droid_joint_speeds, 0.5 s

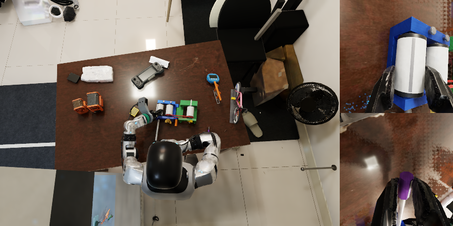R joints -64 -25 87 -30 -45 22 58, 148 80 45, 11 53 -84, 9 84 54, 16. L joints -35 22 6 7 -77 67 23, 347 70 41, 56 -55 -62, -8 -78 62, 40. Camera 1 -12 1078, 31 2 -95, 1 -100 -1

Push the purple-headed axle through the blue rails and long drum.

[-0.02, -0.02, -0.03, 0.04, 0.04, -0.06, -0.03, 1.00, 0.00, 0.00, 0.00, 0.01, 0.00, 0.00, 0.01, 1.00]
